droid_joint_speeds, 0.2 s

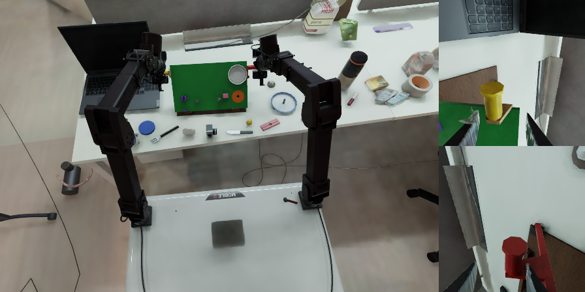R joints 11 119 99 -23 1 99, 565 -181 137, 70 14 -70, -71 2 -70, 46. L joints -15 115 108 -43 -9 -98, 529 197 185, 64 -3 -77, 77 -4 64, 45. Camera -198 31 886, 46 -3 -89, -10 -100 -2

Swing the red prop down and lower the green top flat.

[0.01, 0.08, 0.00, 0.09, 0.01, 0.01, 0.49, 0.02, 0.04, -0.10, 0.14, 0.01, 0.01, 0.49]
